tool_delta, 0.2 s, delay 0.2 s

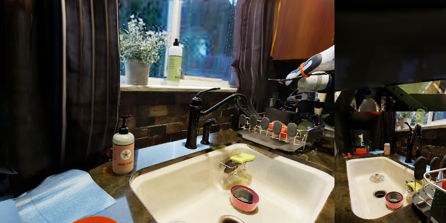R 798 239 884, -4 98 -22, 52 -16 -84, 79. Camera 310, 1 20 98, 100 -7 0

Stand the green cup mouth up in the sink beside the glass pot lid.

R507493500502500498501
